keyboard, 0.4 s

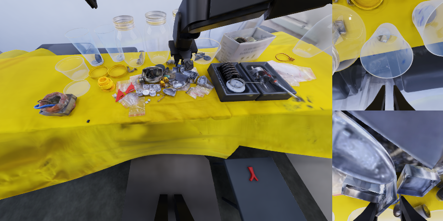R 59 268 409, -4 97 25, -98 0 -18, 24. L -257 92 488, 1 99 12, -99 -1 15, 9. Base. Camera 289, 0 87 50, 100 1 0

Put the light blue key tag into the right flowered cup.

R> a12 r33 s21 i3 q10 j2 x6 L> d6 f4 s28 k3 l7 x1
